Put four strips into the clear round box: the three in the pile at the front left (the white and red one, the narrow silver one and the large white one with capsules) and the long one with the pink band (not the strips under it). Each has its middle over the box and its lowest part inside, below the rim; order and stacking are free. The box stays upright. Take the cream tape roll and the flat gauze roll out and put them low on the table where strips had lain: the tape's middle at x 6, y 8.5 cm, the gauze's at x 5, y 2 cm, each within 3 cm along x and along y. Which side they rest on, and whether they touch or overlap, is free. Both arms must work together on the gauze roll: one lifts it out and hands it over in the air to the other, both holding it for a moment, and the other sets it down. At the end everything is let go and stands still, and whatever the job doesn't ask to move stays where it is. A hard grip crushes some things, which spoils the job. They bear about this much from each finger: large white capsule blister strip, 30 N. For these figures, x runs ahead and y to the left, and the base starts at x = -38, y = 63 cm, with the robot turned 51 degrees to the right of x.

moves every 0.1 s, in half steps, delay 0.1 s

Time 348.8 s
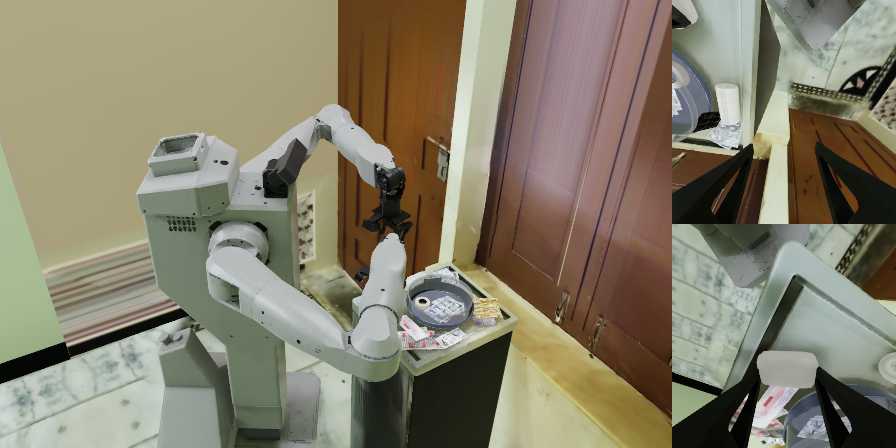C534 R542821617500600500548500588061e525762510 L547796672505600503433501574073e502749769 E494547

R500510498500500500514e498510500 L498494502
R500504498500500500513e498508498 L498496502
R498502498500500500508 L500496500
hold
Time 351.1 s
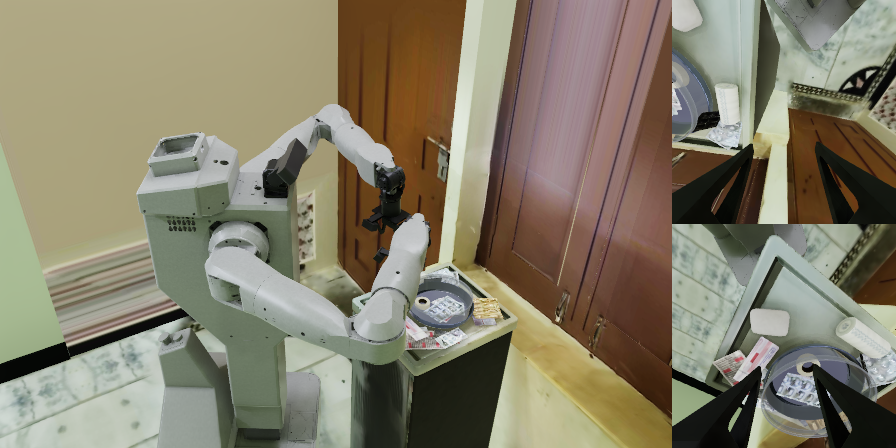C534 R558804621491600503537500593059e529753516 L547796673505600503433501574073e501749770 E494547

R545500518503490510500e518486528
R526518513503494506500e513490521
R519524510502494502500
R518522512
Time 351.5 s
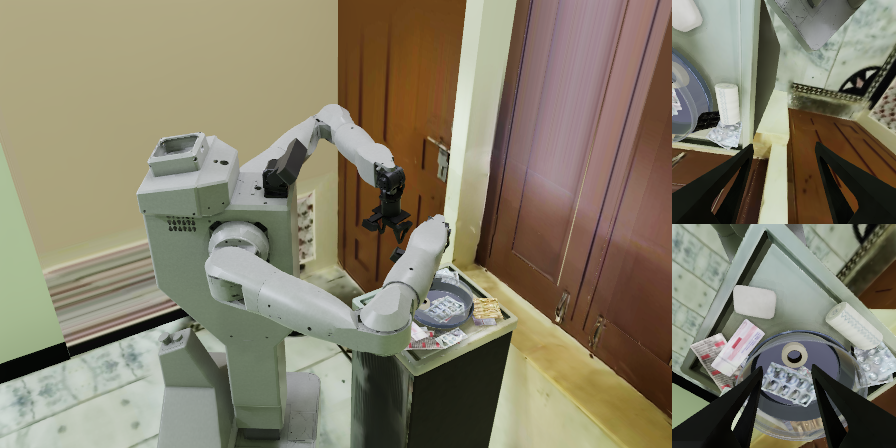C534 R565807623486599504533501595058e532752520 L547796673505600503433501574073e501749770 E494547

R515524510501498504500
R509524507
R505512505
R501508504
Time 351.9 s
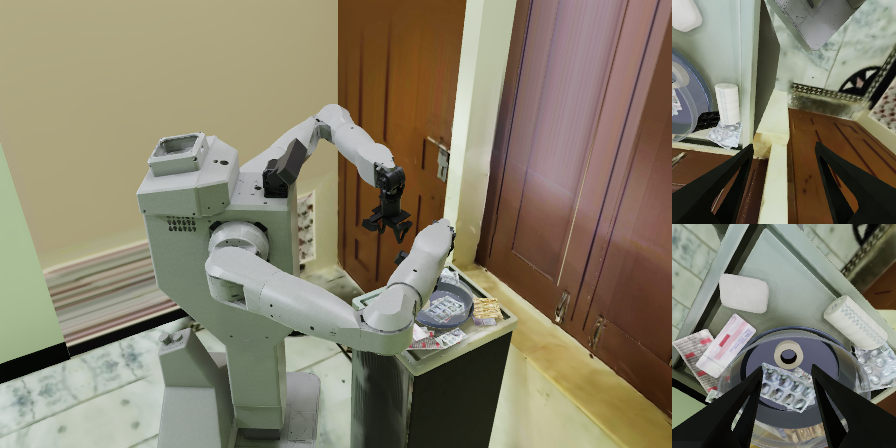C534 R568811624484599504531501595058e533755522 L547796673505600503433501574073e501749770 E494547

R499510504
R499514504
R498516502
R498516502
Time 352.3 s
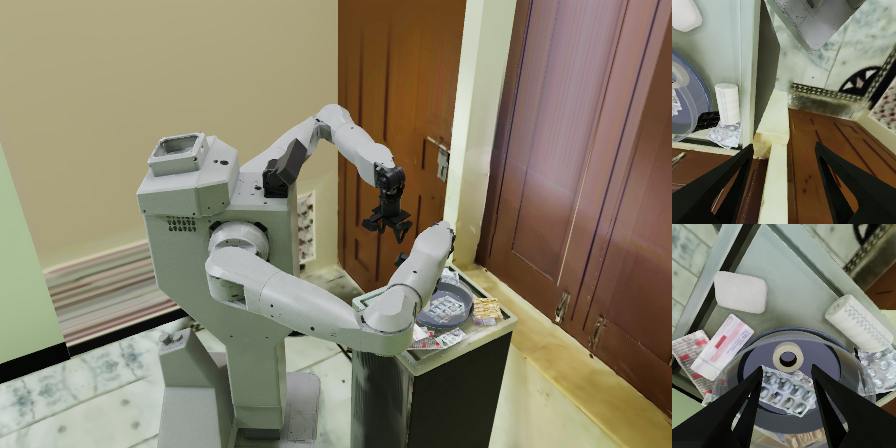C534 R568813624485599504531501595058e533755522 L547796673505600503433501574073e501749770 E494547

R498510502
R499504504
hold
hold
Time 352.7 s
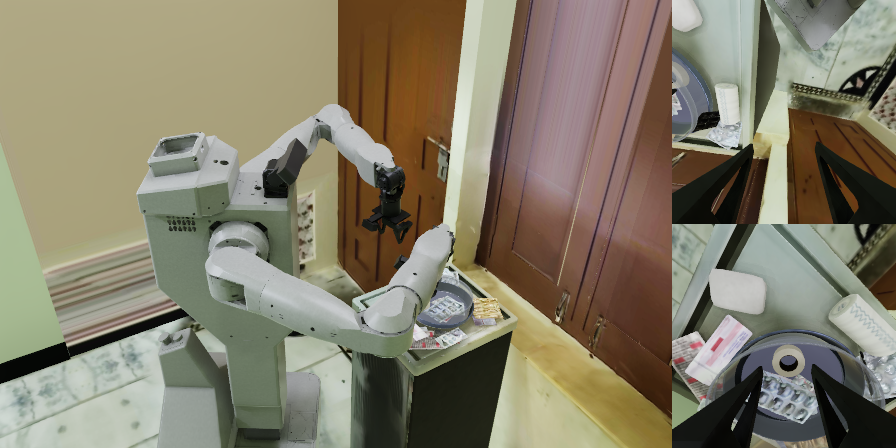C534 R568815624484599504531501595058e533757522 L547796673505600503433501574073e501749770 E494547

hold
hold
hold
hold
hold
R500496500
R500496500
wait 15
R502506500502512504500
R506514499505524507500
R504522498503522506500
R503522496502512504500
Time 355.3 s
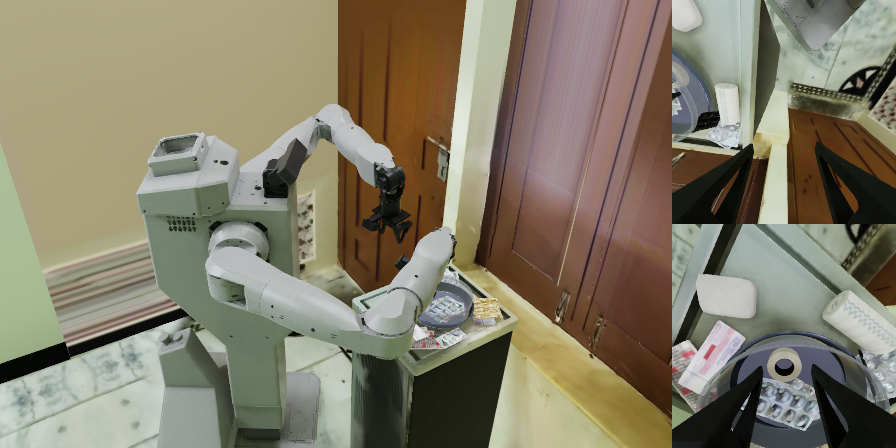C534 R568817625482598508539500592058e533758523 L547796673505600503433501574073e501749770 E494547

R501516496
R501516496e496522499
R499510496498500500495e498518498
R498506496498500500495
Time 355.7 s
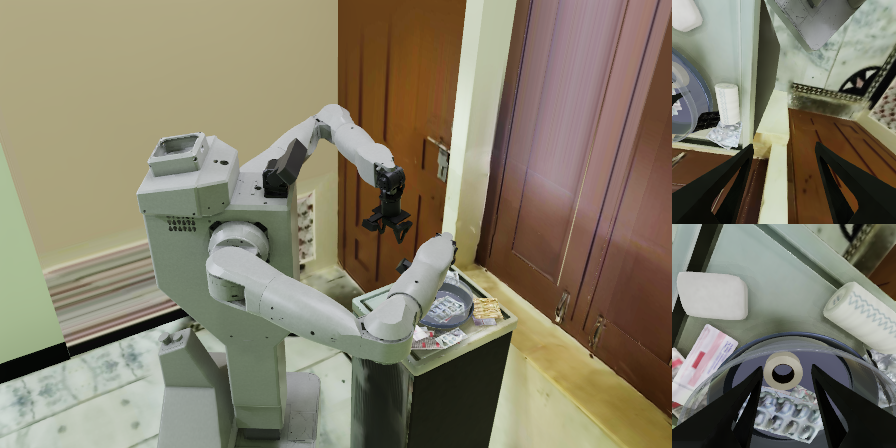C534 R568821626482598510542499591057e533761522 L547796673505600503433501574073e501749770 E494547

R499500496498502500492
R502494498500502500492
R502494498500502500492
R502496498500500500492
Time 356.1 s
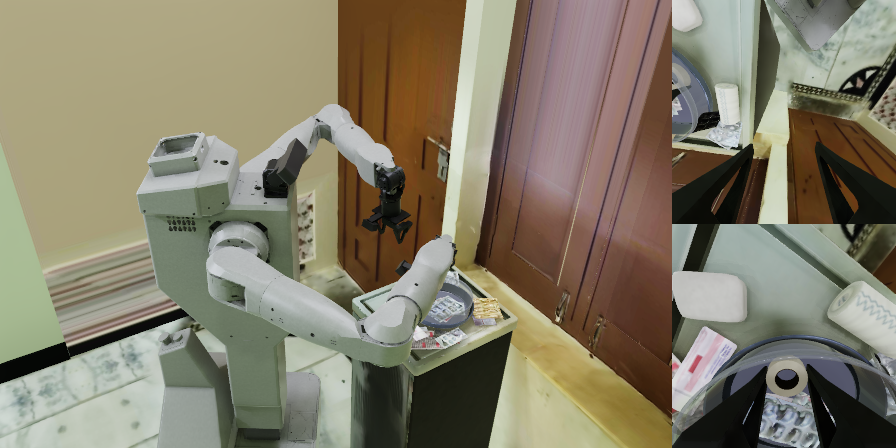C534 R568822625481598509542499591046e533763522 L547796673505600503433501574073e501749770 E494547

R502496498500500500492
R500496498500500500495
R500496498500500500506
R502486498
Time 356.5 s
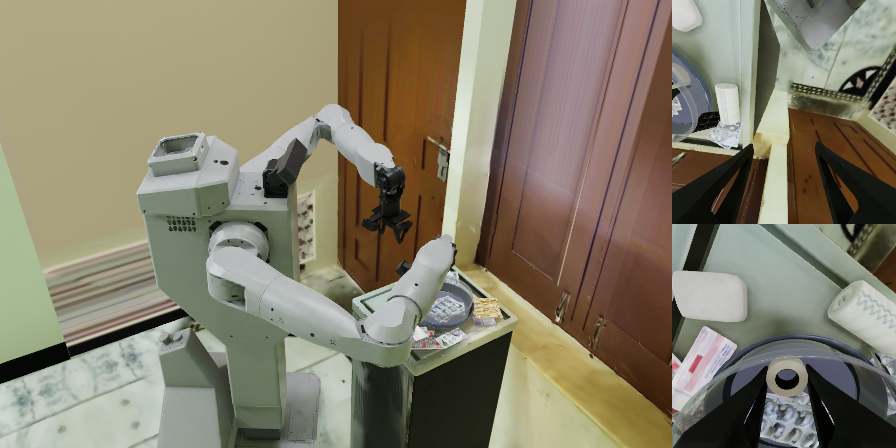C534 R568822625481598509542499591045e533763522 L547796673505600503433501574073e501749770 E494547

R502474500
R502458500
R504446501
R506436499
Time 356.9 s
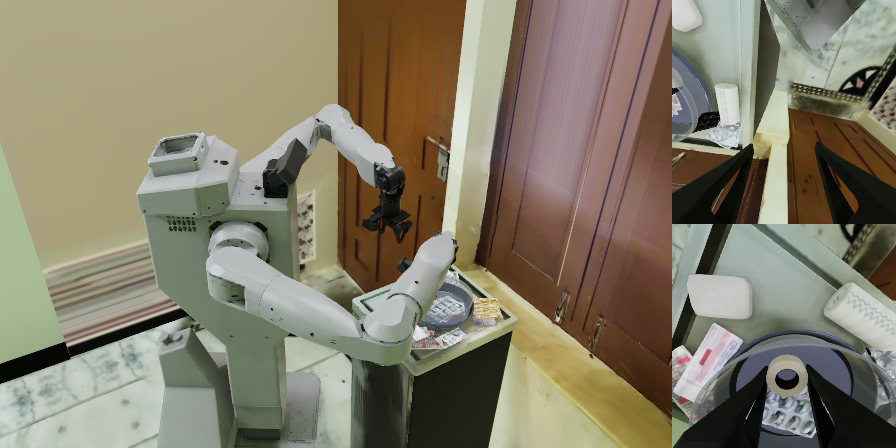C534 R568818625481598509542500591045e533761522 L547796673505600503433501574073e501749770 E494547

R506428499
R506440499
R506454499
R502478498e500470500
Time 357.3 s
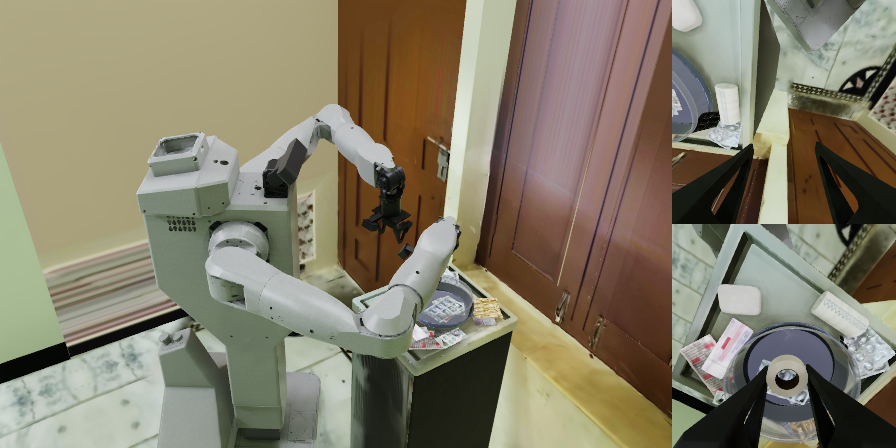C534 R570804625482598509541499591045e533755522 L547796673505600503433501574073e501749770 E494547

R500492500e500478500
hold
R500494502
hold
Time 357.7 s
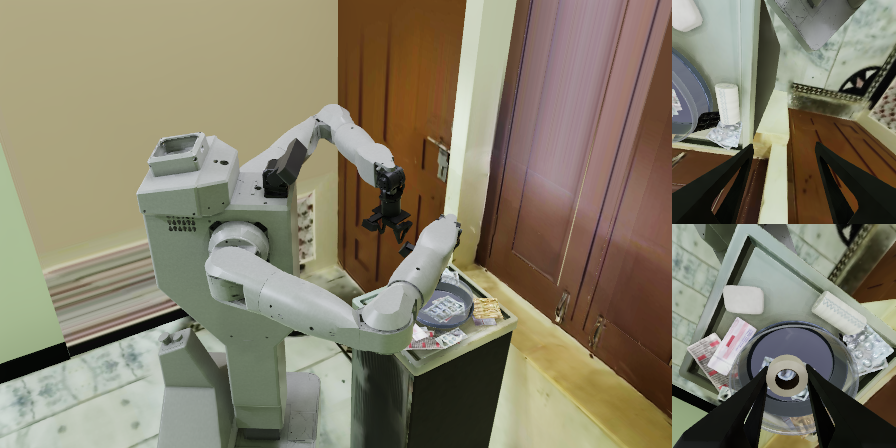C534 R569804624482598509542500591045e533753521 L547796673505600503433501574073e501749770 E494547

hold
hold
hold
hold
hold
hold
R500496500
R500496500
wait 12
R484496502500508500500
R467496506500514500500
R445496509500520500500
R433496511500524500500
R450496504500516500500
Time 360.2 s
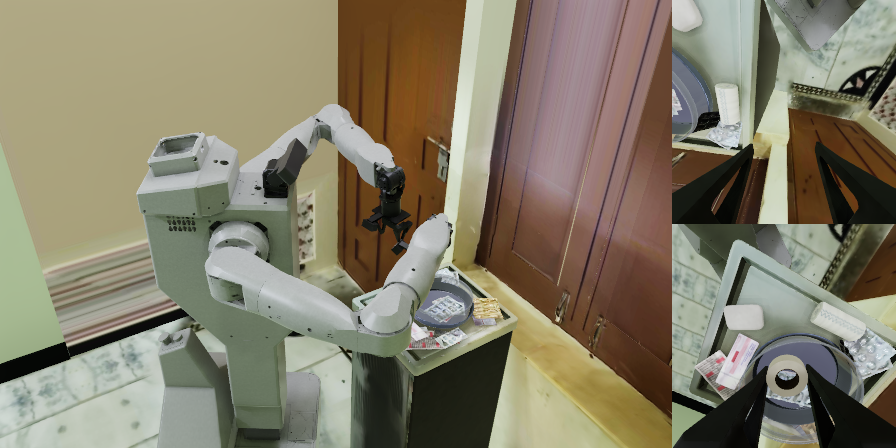C534 R562805626483598511553500585045e532753520 L547796673505600503433501574073e501749770 E494547

R450496504500518500500
R441494510500526500500
R438494506500522500500
R435498508500520500500
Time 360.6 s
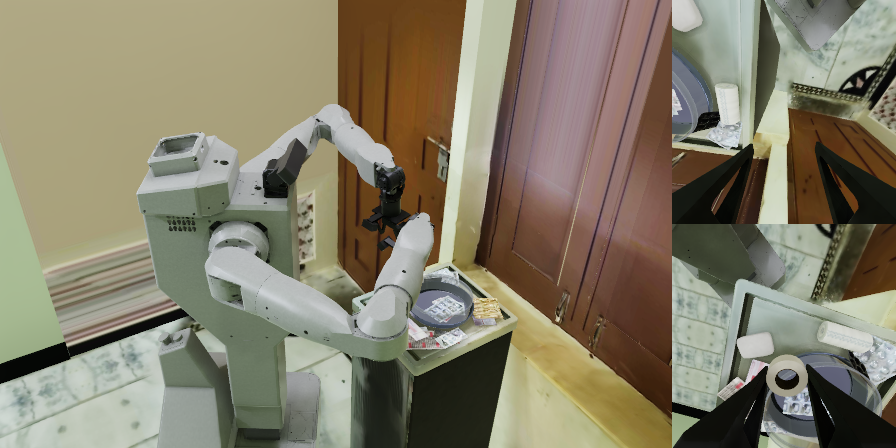C534 R550804628484598513565500576045e530753516 L547796673505600503433501574073e501749770 E494547

R433500509500526500500
R444500507500522500500
R452524504498514502500
R460546505498512502500
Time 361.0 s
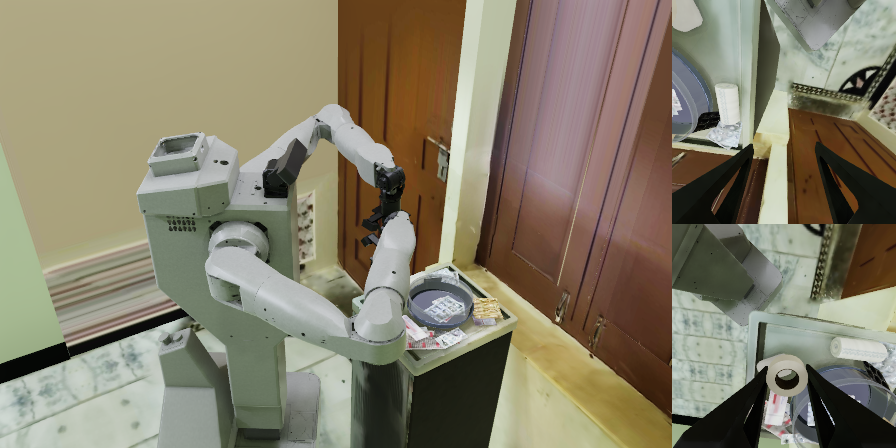C534 R539805630488598515576499565045e529754514 L547796673505600503433501574073e501749770 E494547

R476538501500506502500
R488540498
R498538498
R500538498
